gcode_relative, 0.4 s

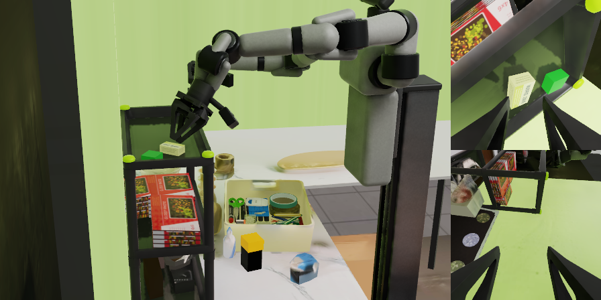R 470 -259 430, 43 90 -11, 0 12 99, 58. L 586 323 477, 53 26 -81, 39 78 50, 40. Camera 753 1793 1003, -17 -92 -35, -98 19 0

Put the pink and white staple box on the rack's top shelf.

T1 G91 G1 X0.0 Y0.0 Z0.0 A0.0 B0.0 C0.0 S58.8
T2 G91 G1 X-4.2 Y-2.1 Z9.3 A0.1 B0.0 C0.1 S41.4
